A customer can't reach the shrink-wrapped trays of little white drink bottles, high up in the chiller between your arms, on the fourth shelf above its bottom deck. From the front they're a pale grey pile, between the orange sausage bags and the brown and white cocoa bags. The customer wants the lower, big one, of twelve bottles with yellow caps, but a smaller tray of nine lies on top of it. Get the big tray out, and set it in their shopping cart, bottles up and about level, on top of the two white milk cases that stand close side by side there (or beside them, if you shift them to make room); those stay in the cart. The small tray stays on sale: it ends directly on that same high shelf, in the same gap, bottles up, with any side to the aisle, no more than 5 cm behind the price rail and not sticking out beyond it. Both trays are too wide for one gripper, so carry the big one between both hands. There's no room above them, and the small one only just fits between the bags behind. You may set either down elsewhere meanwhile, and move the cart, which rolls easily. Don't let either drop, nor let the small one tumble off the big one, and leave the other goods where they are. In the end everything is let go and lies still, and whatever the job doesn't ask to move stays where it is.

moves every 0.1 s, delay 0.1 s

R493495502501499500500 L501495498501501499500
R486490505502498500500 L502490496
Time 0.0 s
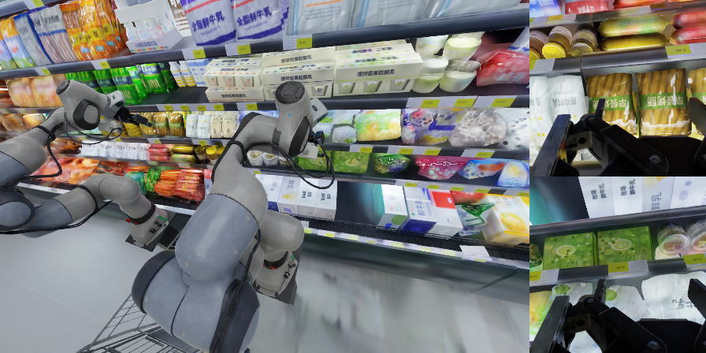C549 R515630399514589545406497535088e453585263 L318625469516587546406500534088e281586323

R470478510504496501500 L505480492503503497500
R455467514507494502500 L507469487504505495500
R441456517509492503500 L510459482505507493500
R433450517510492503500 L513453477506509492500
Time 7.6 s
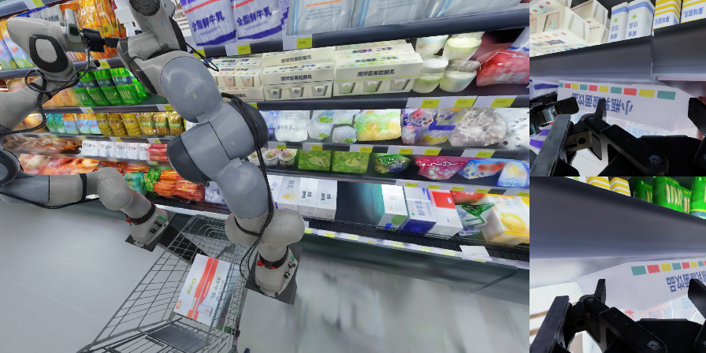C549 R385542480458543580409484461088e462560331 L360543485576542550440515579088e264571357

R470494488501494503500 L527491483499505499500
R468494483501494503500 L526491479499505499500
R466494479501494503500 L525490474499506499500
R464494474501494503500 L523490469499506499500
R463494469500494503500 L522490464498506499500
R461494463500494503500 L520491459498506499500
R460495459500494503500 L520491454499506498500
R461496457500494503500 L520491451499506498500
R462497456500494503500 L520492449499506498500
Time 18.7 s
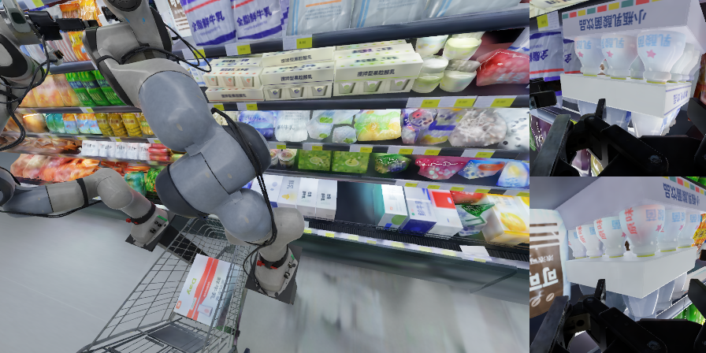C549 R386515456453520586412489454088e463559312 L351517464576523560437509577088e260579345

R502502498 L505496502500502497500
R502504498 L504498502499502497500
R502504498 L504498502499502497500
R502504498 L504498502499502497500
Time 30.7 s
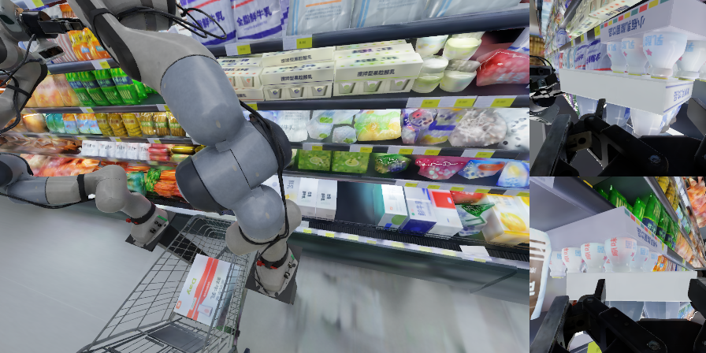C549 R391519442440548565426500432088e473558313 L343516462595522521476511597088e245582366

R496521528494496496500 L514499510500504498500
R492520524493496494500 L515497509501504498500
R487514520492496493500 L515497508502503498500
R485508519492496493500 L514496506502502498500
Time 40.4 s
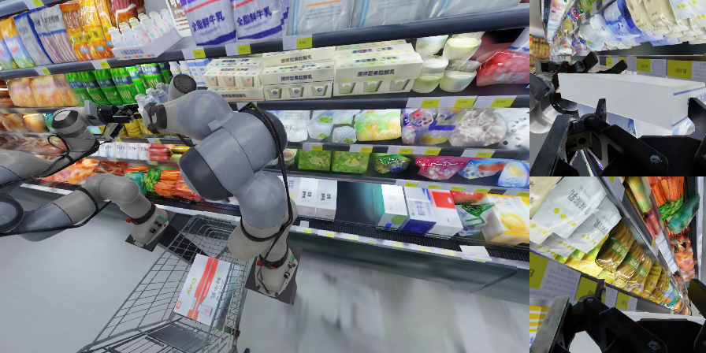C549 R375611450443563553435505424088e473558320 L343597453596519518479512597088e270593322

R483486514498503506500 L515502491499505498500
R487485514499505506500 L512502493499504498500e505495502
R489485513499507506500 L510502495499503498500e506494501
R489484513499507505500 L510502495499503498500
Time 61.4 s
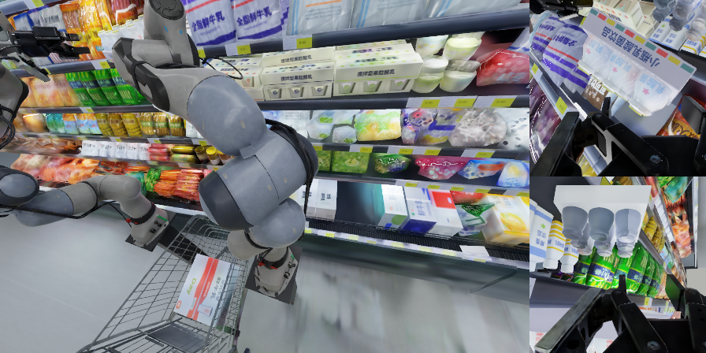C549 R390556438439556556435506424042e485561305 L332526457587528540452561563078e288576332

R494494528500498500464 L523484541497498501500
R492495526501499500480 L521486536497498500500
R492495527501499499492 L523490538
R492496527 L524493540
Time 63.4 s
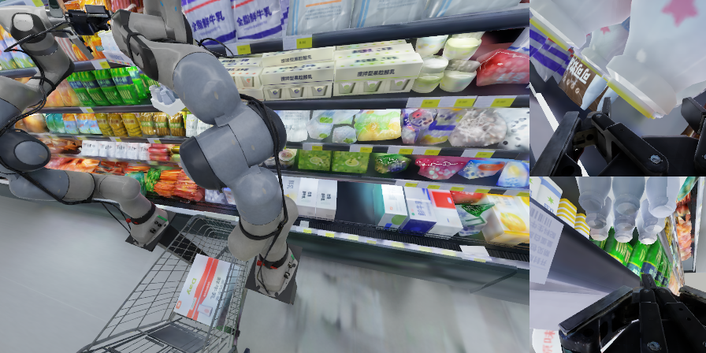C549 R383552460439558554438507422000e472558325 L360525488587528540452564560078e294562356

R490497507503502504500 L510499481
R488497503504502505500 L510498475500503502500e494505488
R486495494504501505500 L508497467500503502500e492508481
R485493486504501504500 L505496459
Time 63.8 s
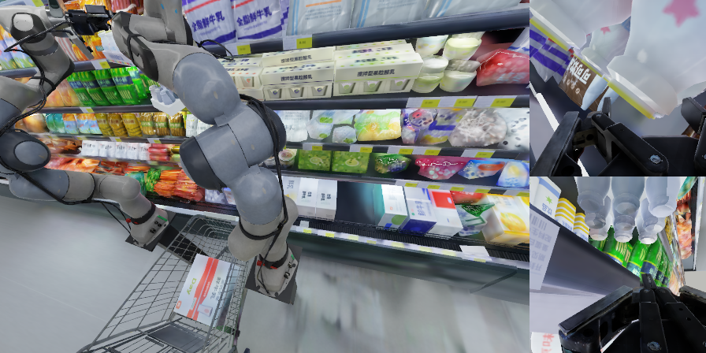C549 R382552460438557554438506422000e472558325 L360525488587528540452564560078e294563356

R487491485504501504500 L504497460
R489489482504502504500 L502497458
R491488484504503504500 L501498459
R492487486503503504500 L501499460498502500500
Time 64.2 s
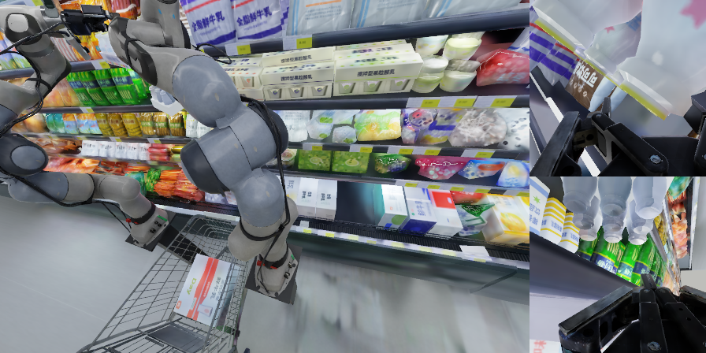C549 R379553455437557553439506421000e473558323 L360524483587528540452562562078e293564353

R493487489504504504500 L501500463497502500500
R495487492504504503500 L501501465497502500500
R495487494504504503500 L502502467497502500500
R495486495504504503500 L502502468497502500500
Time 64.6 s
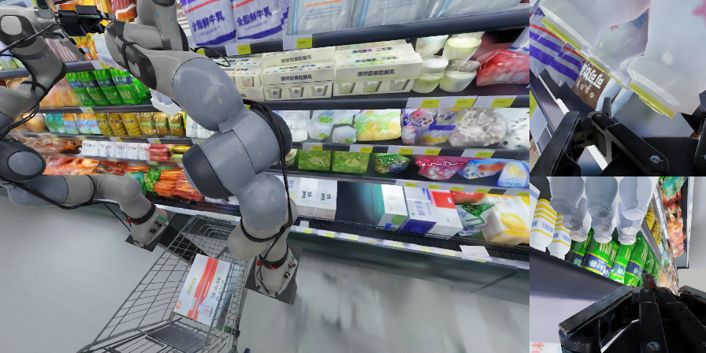C549 R378553451436556552440505420000e475558320 L359523479588527540452562563078e292565349

R495486495504504503500 L501502469496502501500
R496485496505504503500 L502502470496502501500
R496485499505504503500 L502503472496502501500
R497485501505505503500 L503503474497502501500
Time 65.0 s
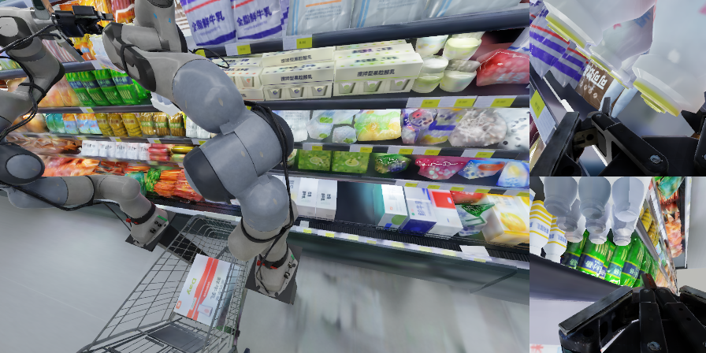C549 R377553448436556552440505420000e475558318 L358522476588526540453562562078e291566347

R498485503505505503500 L503503476497502501500
R498485505505505503500 L503504478497502501500
R498484505505505503500 L503504479497502501500
R498484505504505503500 L503504479497502501500
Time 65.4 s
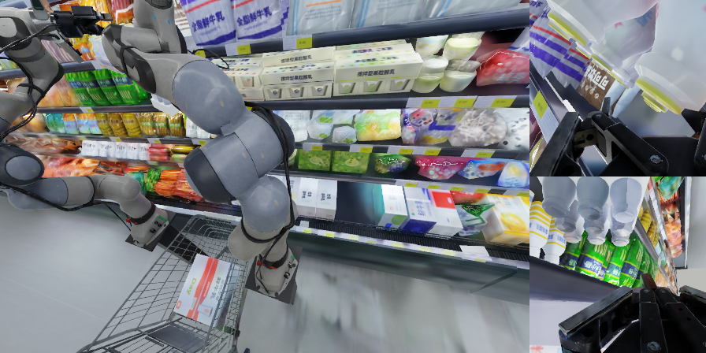C549 R377553447436556552440505420000e476558318 L358522475588526540453562563078e291567346

R498484505504504503500 L503504479497502501500
R498484505505504503500 L503504479497502501500
R498484505505504503500 L504504479497502501500
R499485506504504503500 L504504479497502501500
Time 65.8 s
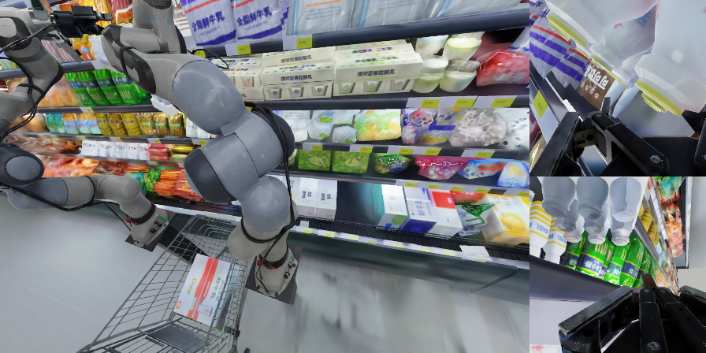C549 R377553447436556552439505421000e476558318 L358522475588526541453562563078e291567346

R499486506504504503500 L504504479497502501500
R499486506504503503500 L504504479497502501500
R499486506504503503500 L504504479497502501500
R499487508504502503540 L504507479497502501500
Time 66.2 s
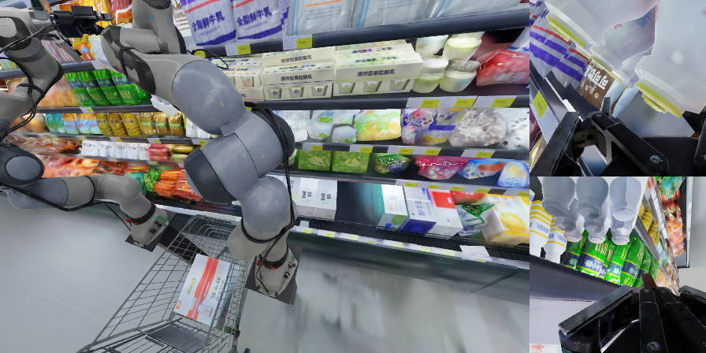C549 R377553447436556553439505421000e476558318 L358522476588526541453562563078e291567346

R500488510503501503540 L504511480497502501500
R500489513502500503540 L504516481497502501500
R500490515502499504540 L504520481497502501500
R499491516501498504540 L504520482497502501500
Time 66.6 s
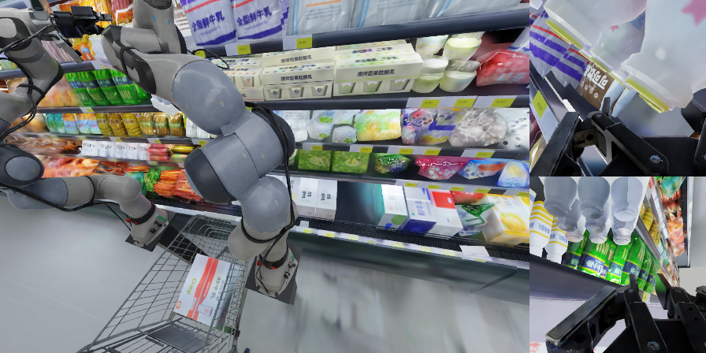C549 R377553448436556553439504421033e476558318 L357522475587526541452562562078e291567346

R497492516501497503540 L504518483497502501500
R495494517501496503536 L505515484497502502500
R493495517500496503524 L505513486498502502500
R492495517500496503511 L505512487498502502500
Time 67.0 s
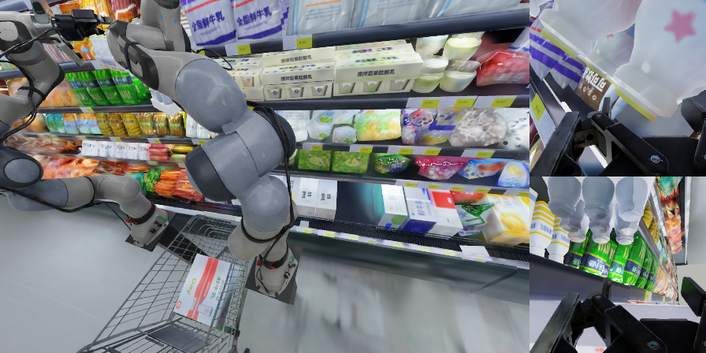C549 R379553450434555551440502420082e476558319 L357524475587526541452563562078e291568344

R492494517500496502500 L505511487498502502500
R489490514500497502500 L507506482498503501500
R485485512501498503500 L509502477497504501500
R483483510502499503500 L510497474497505501500
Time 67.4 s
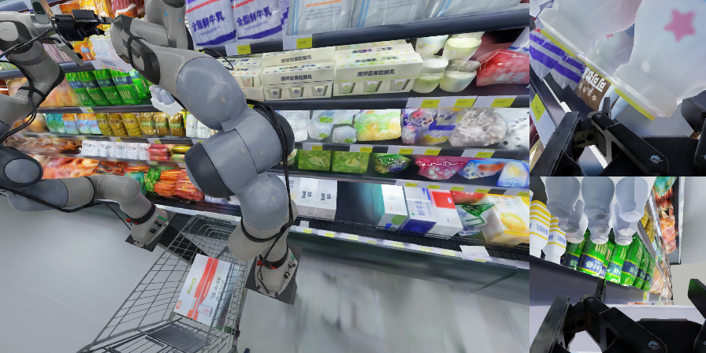C549 R379554451432555548443501418088e476558320 L357524475587526541452563562078e291568344

R482480510503499504500 L511494471497505501500
R480479509503500504500 L512491469497506501500
R479478509503500504500 L512489468497506501500
R479478509503500504500 L513488467497506501500
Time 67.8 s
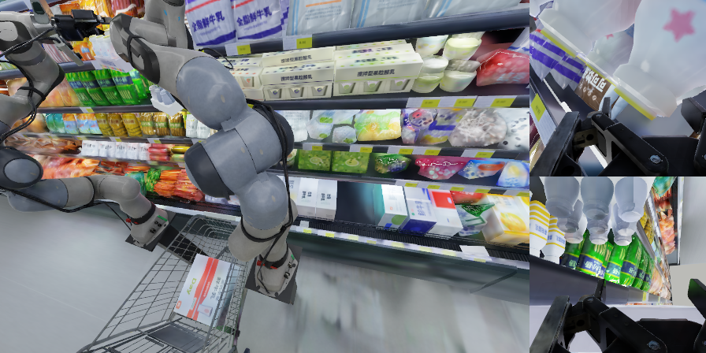C549 R379554451432555548443501418088e475558321 L357524475587526541453563562078e291568344

R478476509504500505500 L515487466497506501500
R477475509504500505500 L517488464497506501500
R476475509504500505500 L518488463496506501500
R476475509504500505500 L518489462496507501500
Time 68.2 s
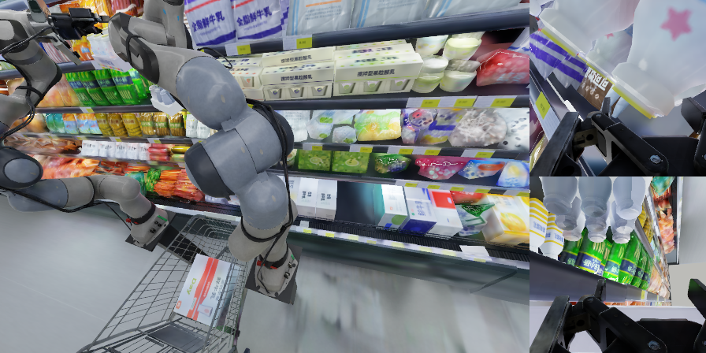C549 R378553450431555548443501418088e475558321 L356523474588526541453562562078e291568344

R477476509504500505500 L519491463496507501500
R477477510504501505500 L519493465496507501500
R478478510503501505500 L519494466496506501500
R478478511503501504500 L519495467496506501500
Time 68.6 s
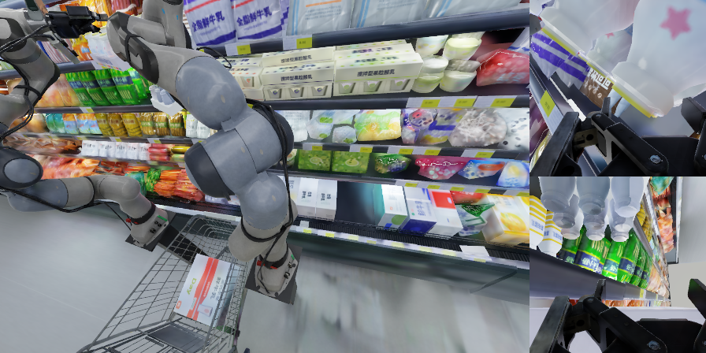C549 R378552450431555548444501417088e476558320 L356521473588526540453562563078e290568344

R479478511504501504500 L519495467496506501500
R479478511504501504500 L519495467496506501500
R479478511504501504500 L519495467496506501500
R479478511504501504500 L519495467496506501500
R479478505504501504500 L520495460496507501500
R479477498504502504500 L520495453496508501500
R479476485504504504500 L522495439495510501500
R481476474504505504500 L523496428495511501500
R485477464505506505500 L524498419495513501500
R488480472505505505500 L524500428495512501500
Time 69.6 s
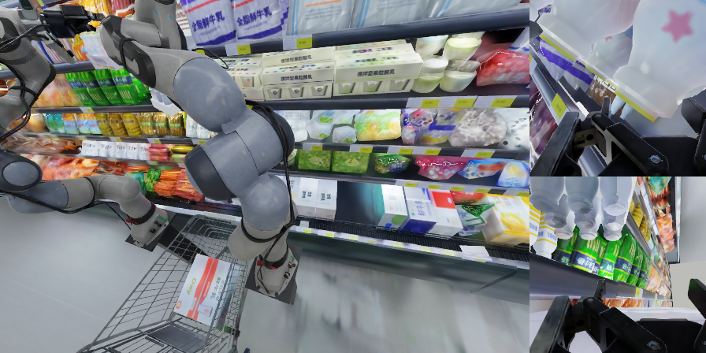C549 R375550445432555548442500419088e476558318 L356520467589526538454562564079e290569342

R490483471505505504500 L526504425495512501500
R491488470505507503500 L527509423494513502500
R490489481505506503500 L526508433495512501500
R490490477506507503500 L526510428494513502500
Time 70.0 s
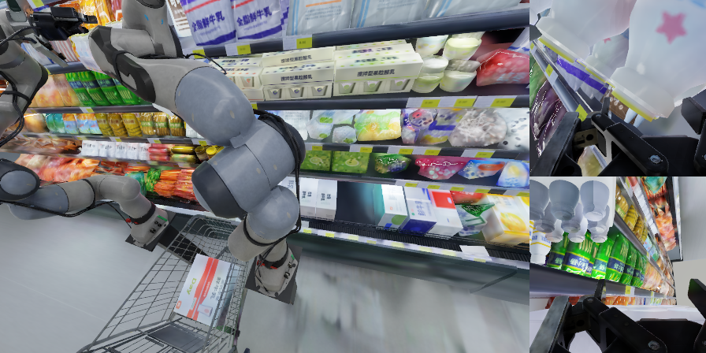C549 R375549433433555551439498421088e481559310 L357520456590526534457562565079e289572337

R490489487506505503500 L524509437495511502500
R490494482506507503500 L525513431494513502500
R491497477505508503500 L525517426493514503500
R491496484506507502500 L524515433493513503500
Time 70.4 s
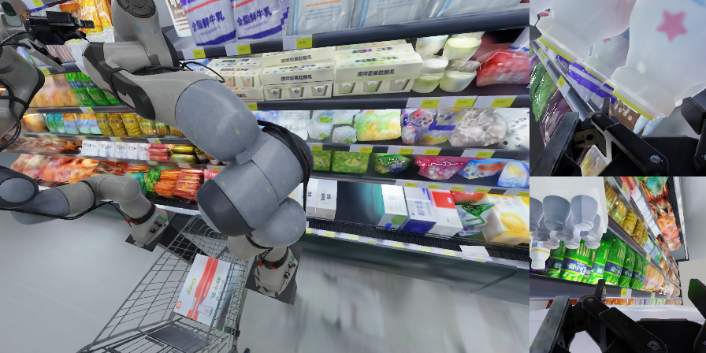C549 R375551424436555553435498424088e484561302 L358521448592527529460563567079e287575333

R491493490506505502500 L522513437493512502500
R491496488506506502500 L522517435493513503500
R491502484506508502500 L522523431492515504500
R491504483506509502500 L521525431492515504500
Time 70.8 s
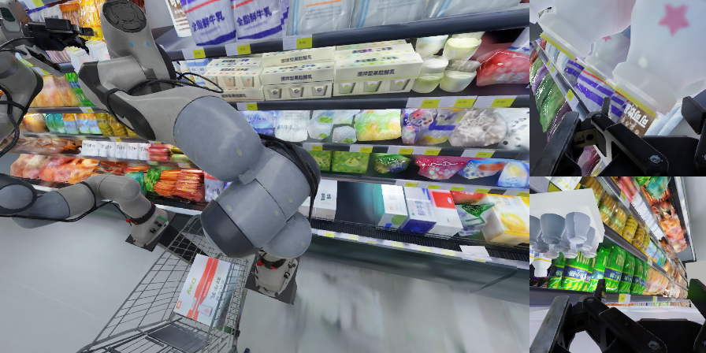C549 R375555416439556556431498427088e485563295 L359525441592530524462563567079e285578330

R492507479506510502500 L521529427491516505500
R493499489506507502500 L520522435492513504500e475521486
R495501487506507502500 L519524433492514504500e474522486
R495499490507507502500 L518522435492513504500
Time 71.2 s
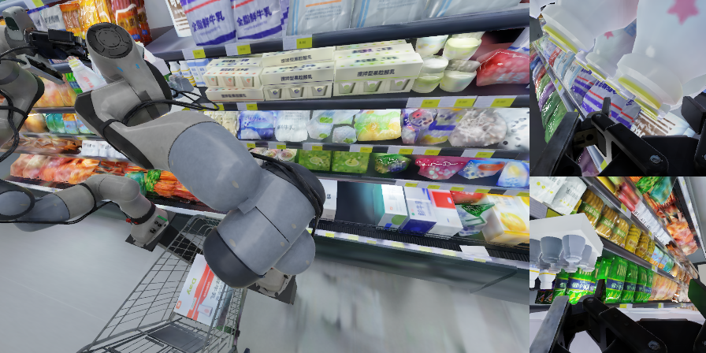C549 R374561406444557560426497433088e486567286 L361531433593534516465565568079e283581328

R495504485506508501500 L518527431492515505500
R495507481506510501500 L517530427491516506500
R496500490507508501500 L516523434492513504500
R497498493507507501500 L515521436493513504500
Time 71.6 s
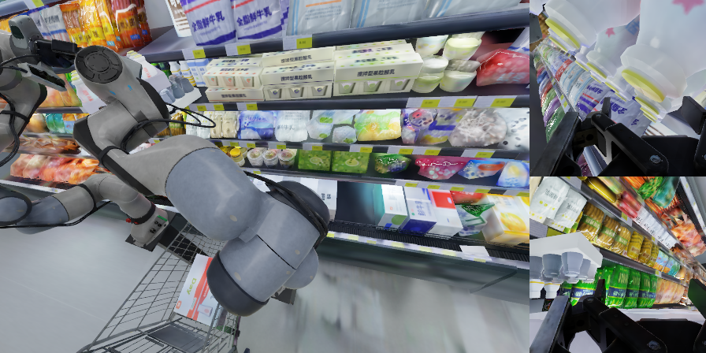C549 R374568397448558563421496438088e487571278 L362538425592537507468566568079e279583326

R499500491506508500500 L514523434493513504500
R499504487505509500500 L515527430492514506500
R500505486505510500500 L514528429492514506500
R501507484506511500500 L514530427492514507500
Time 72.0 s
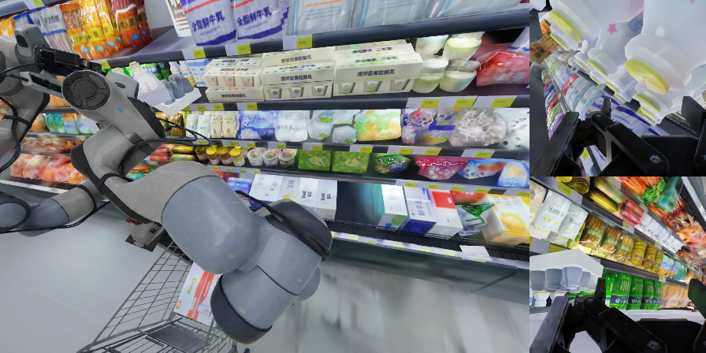C549 R373574388453559565418496443088e487576270 L364544417592540499471567569079e277586324

R502508483507511499500 L514532425492514507500
R503506486507511499500 L513530428493514507500
R504506486507511499500 L513531428493514507500
R504506486507512500500 L512531428493514508500
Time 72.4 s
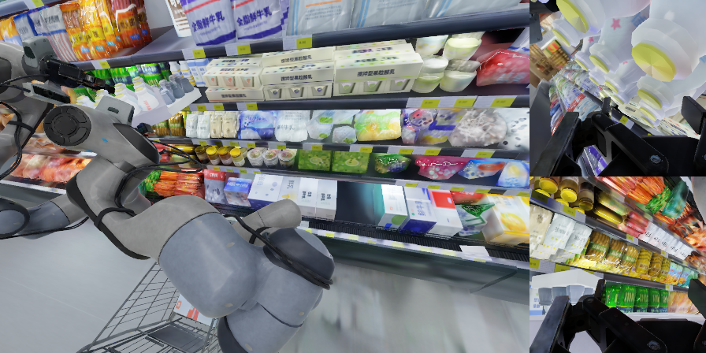C549 R372583377459561568413497451088e487583262 L366552407589544488475568569078e274590322

R504504489506511500500 L510529431493513507500
R504505489506512500500 L509530430493513508500
R504506489506512500500 L508530429493513508500
R505504492506511500500 L507528432494512507500
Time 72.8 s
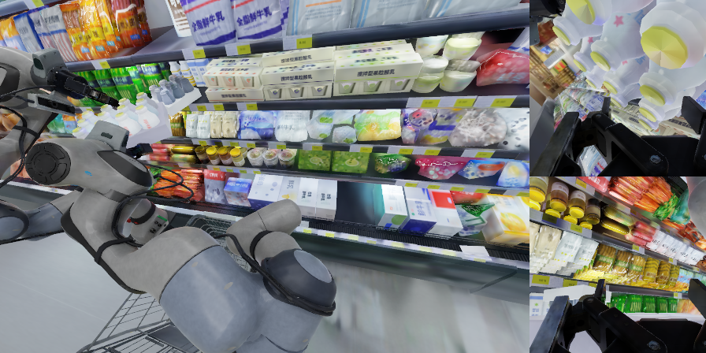C549 R372591366467562571409498459088e487591256 L368561397584549478478569569078e271593321

R505506492506512501500 L506528431494512507500
R505507491506512501500 L506529429494512507500e476527494
R505506494505512501500 L505526432493512506500e477526495
R505508493505512501500 L504528430493512506500
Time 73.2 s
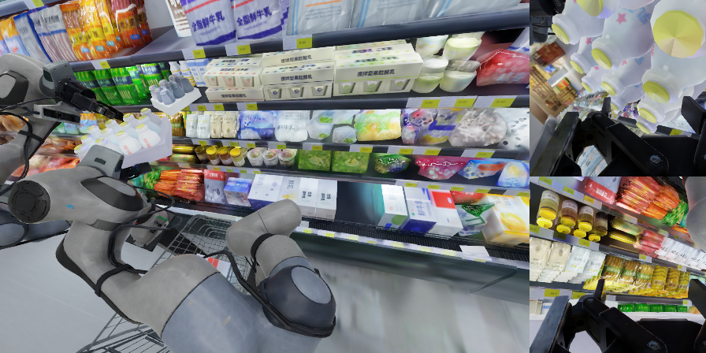C549 R371599355475563574405500468088e487597251 L371570387579554471479568570078e268597320

R505508493505513501500 L502528430493513507500
R505506496505512502500 L501526432493512506500
R505508496504513502500 L501527432493512506500
R505510497504513502500 L500529433493512506500
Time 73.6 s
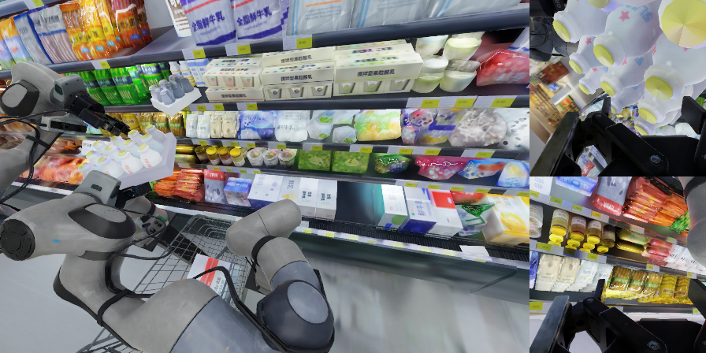C549 R371608345482564575403500476088e487603248 L373579377572558463481568571078e264600320

R505508500504512501500 L499528435493512506500
R505511501504513501500 L498530435493512507500
R505512502504513501500 L497531436494512507500
R505510505505512501500 L496529438494512506500
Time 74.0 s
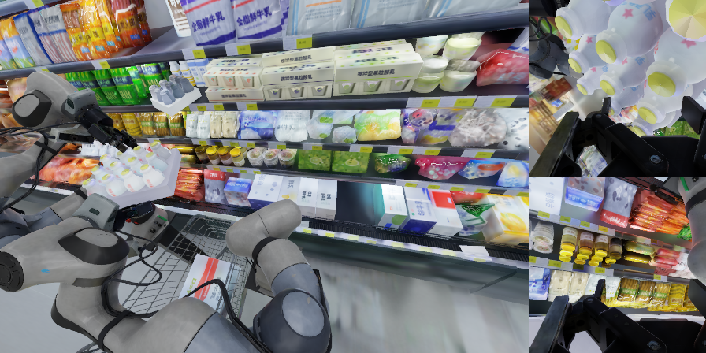C549 R370618336488565575401500484088e486608246 L375589368565562456483569571078e262603319

R506512507505513501500 L495531439494512506500e477524503
R505514508505513501500 L494532440494512506500e475523504
R506512511505513501500 L493530442495512505500
R506514513505513501500 L493532444495512505500
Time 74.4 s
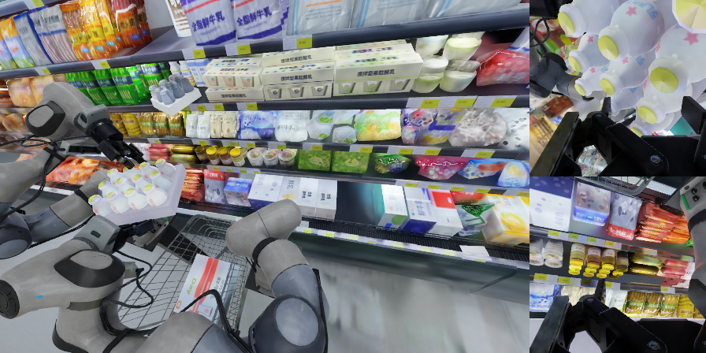C549 R369629327494567574400501491088e486611244 L377600359557565450484569571078e259606319

R506515515505514501500 L494533445495512505500
R506512518505513501500 L493531448495511505500
R506514519506514501500 L493532448495511505500
R506515520506514501500 L492533448495511505500e477516509
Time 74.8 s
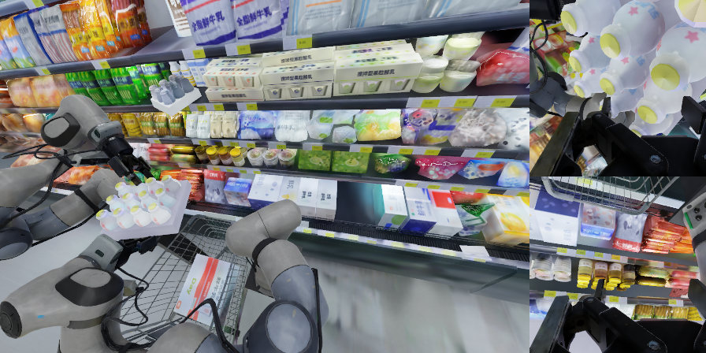C549 R368641320499569572400501498088e484613243 L378611351550567445487569572078e256607321

R506513522506513501500e480519491 L492531449495510505500e476514511
R506515522506513501500e480519492 L491532448495511505500
R506516521505513501500 L490532447495511506500
R506515522505513501500 L489530448494511506500
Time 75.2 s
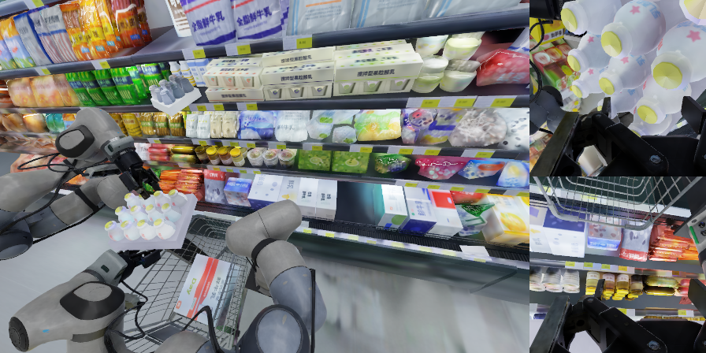C549 R368652314504570571400501505088e482615242 L380623345544569443489568573078e254608322

R506516523504514500500 L489531447494512507500
R507517523504514500500 L489531447494512507500e485497514
R507516525504514500500 L489529448494512508500e487493515
R508517524504514500500 L489530446494512508500
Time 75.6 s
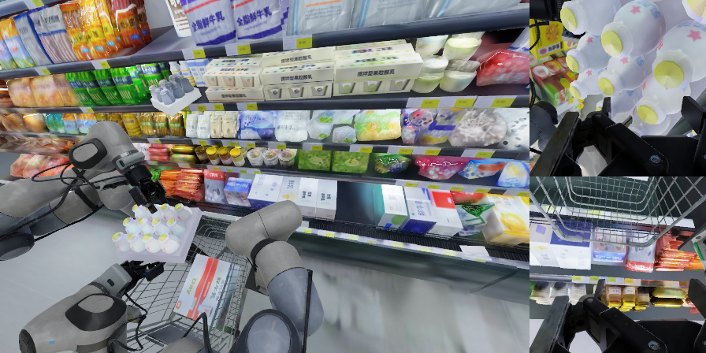C549 R367664308508572569401500511088e480617241 L381635339538571441491566574078e252609322

R508518523505515500500 L489530444492513509500
R509516524505515499500 L489529444492513510500
R509517524505515499500 L489530443491514511500
R510518524505515499500 L489530443491514511500
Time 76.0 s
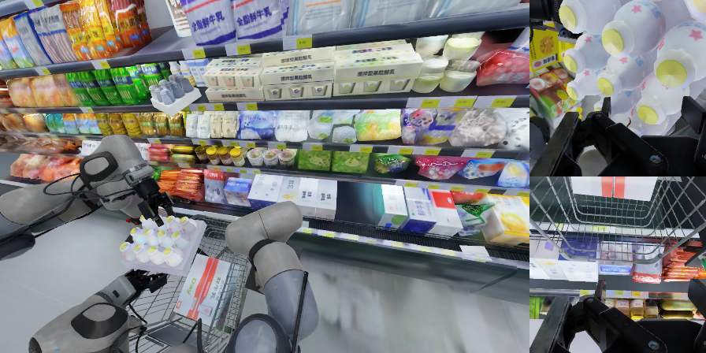C549 R366676302512574566401501517088e476619241 L382647332533574441493564576078e252609323

R510517525505515500500 L488528443491514511500
R511505530506512499500 L487516449490512510500
R511501532506512499500e487514497 L486512450490511510500
R512498533506512499500e489513497 L486507451490510510500
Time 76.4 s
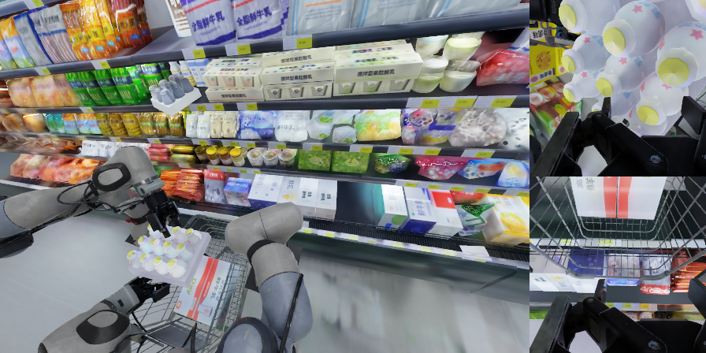C549 R365686297516576563403501523088e472621240 L383658327526576440495563577078e255605323

R513499532506512499500 L486506450491510510500
R514498533506511499500 L486505451491510510500
R514496534506511498500 L486503452490509509500
R515491537507510498500 L486498455490508509500
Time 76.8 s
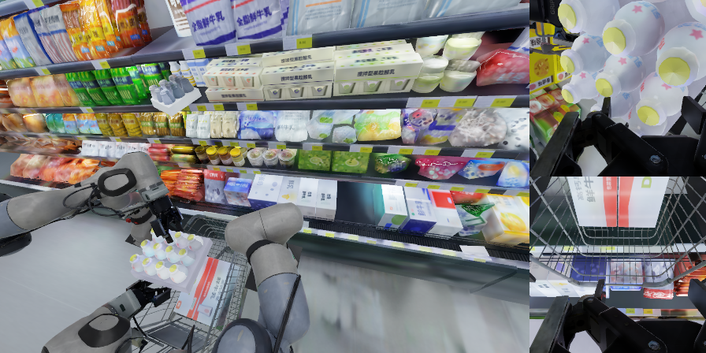C549 R364691295517577562403501526088e470622240 L383663324522577440496562578078e256603323

R515490538507510498500 L486496456490508509500
R515489539507510498500 L486495457490508509500
R516490539506510498500 L486496456490508509500
R516490539506511498500 L486497456489508509500
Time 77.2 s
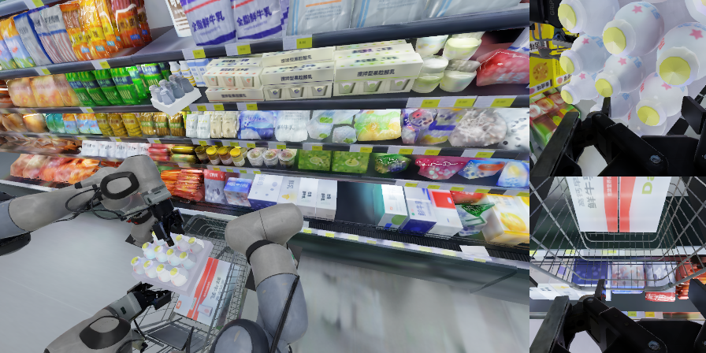C549 R364693293518577561404501527088e469622240 L383666322520577440497562578078e258601323

R516491539507511498500 L486497456489508509500e507476512
R516488540507510498500 L486494458489507509500
R516486541508510498500 L486492459489507509500
R516484542507509498500 L485490460489506508500
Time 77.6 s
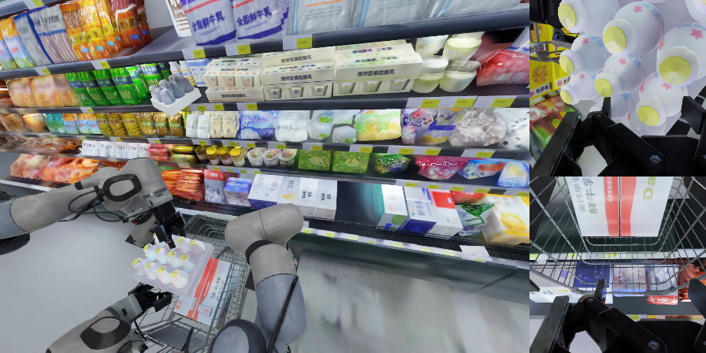C549 R364696292519577561404501528088e469622240 L384668321519578440498562579078e259600323

R516483542507509498500 L485489460489506508500
R516482542507509498500 L485488460490506508500
R516482543508509498500 L485488460490506508500
R516482542508509498500 L485488460490506508500
R516482543508509498500 L484489461489506508500
R516482543508509498500 L484489461489506508500
R518489544507509498500 L486496461490506509500
R519495544507509499500 L488504460490506510500
R522508546507509499500 L491517460490506512500
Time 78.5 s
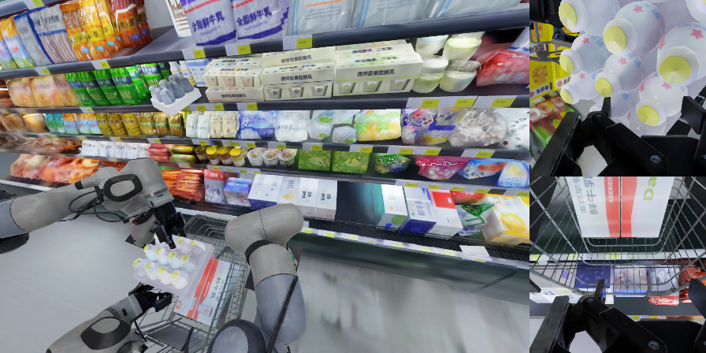C549 R364696292519578560404501529088e468623240 L384669321519578440497562579078e260599323

R525517549507508499500 L493526460490506514500
R524525552507508500500 L494533461490506515500
R524529554507507500500 L494536461489506514500
R521517554508507500500e501516497 L492524460488506512500
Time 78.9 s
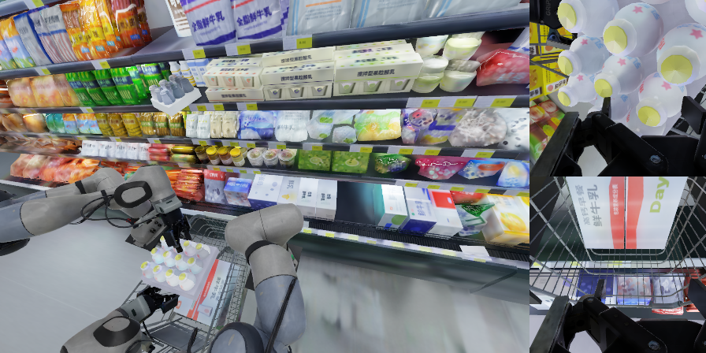C549 R366707292520579558404503529088e468625239 L386680321515580442495559580078e266597321

R519517554507507500500e498515498 L490523460487506511500e537467510
R516519553506507501500 L488525459487505510500e536468511
R515516551505507500500 L487521457487505510500
R515520552505507500500 L487526458486504510500
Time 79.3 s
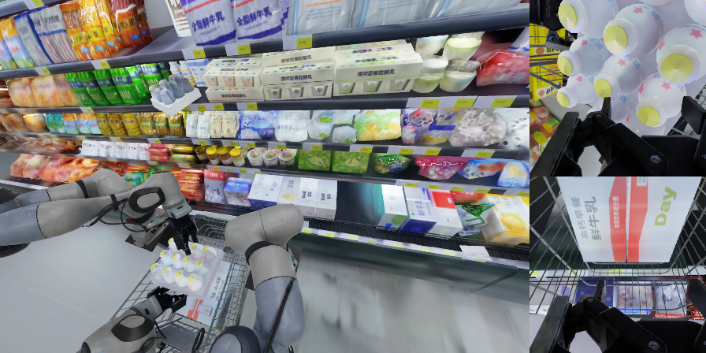C549 R367718293519579558404502529088e468628239 L387692323512581443493558581078e276594318

R516523553505507500500 L487529458486504510500
R515518553506507500500e492513499 L487524458486504509500
R516521555506507500500e491514499 L487526458486504509500
R516524555506507500500 L487527457486504509500
